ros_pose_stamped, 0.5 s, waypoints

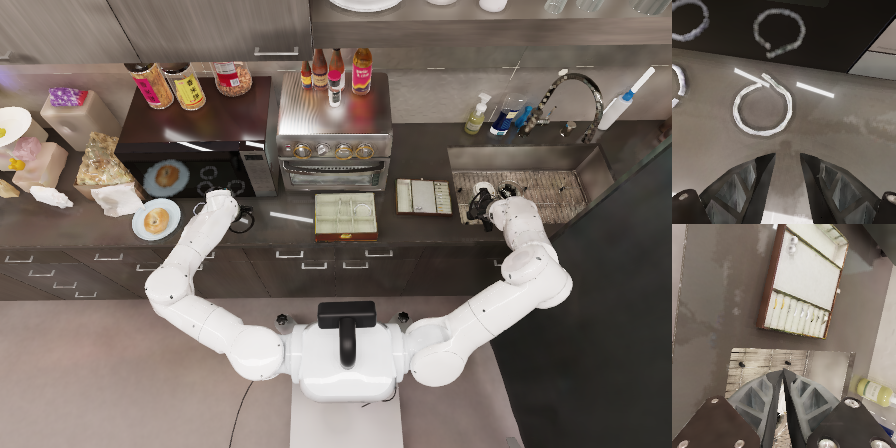R 519 -464 133, 58 12 -81, 79 17 59, 0. L 548 397 52, 41 6 -91, 16 -99 0, 20. Camera -128 20 1253, 47 0 -88, -1 -100 -1
right_pose: {position: {x: 0.5193, y: -0.4640, z: 0.1334}, orientation: {x: 0.599, y: 0.738, z: 0.241, w: 0.195}}
right_gripper: {position: 0.0000}
left_pose: {position: {x: 0.5484, y: 0.3970, z: 0.0517}, orientation: {x: -0.974, y: -0.078, z: -0.210, w: 0.016}}
left_gripper: {position: 0.0198}

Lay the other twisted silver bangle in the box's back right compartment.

right_pose: {position: {x: 0.5194, y: -0.4639, z: 0.1336}, orientation: {x: 0.599, y: 0.738, z: 0.241, w: 0.195}}
left_pose: {position: {x: 0.5995, y: 0.4045, z: 0.0228}, orientation: {x: -0.974, y: -0.078, z: -0.211, w: 0.016}}
left_gripper: {position: 0.0208}
